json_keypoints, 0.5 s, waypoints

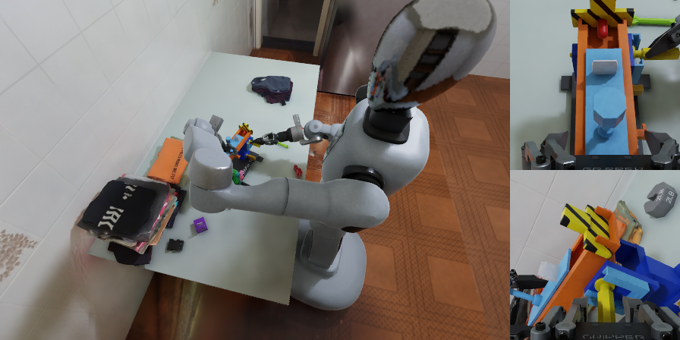R 429 -168 162, 88 38 -28, -7 -48 -87, 34. L 504 -62 190, -6 -51 -86, -99 13 0, 78. Camera 134 540 1041, 21 -53 -82, -93 -38 0
{"right": {"points": [323.0, -214.0, 195.6, 430.6, -155.3, 185.5, 426.7, -181.3, 138.1]}, "left": {"points": [512.0, -1.0, 292.8, 455.6, -55.9, 189.7, 553.0, -68.4, 189.9]}}

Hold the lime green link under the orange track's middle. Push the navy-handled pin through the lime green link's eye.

{"right": {"points": [285.9, -245.8, 211.4, 387.4, -178.3, 193.3, 387.9, -213.6, 150.2]}, "left": {"points": [520.0, 21.9, 344.3, 463.3, -16.9, 234.1, 557.0, -47.6, 241.1]}}
